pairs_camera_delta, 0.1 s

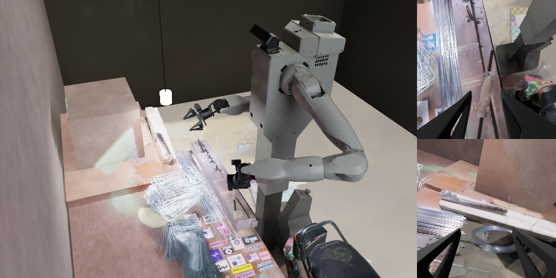R -117 -89 2217, -87 48 -6, -43 -71 56, 89. L 125 222 1816, -14 37 92, 98 -6 17, 49. Camera 1318, 0 -83 -56

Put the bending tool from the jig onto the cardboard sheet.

L: position x=-4 y=+3 z=-10 rotation rx=-1.1 ry=+4.8 rz=+1.6 grip=+1
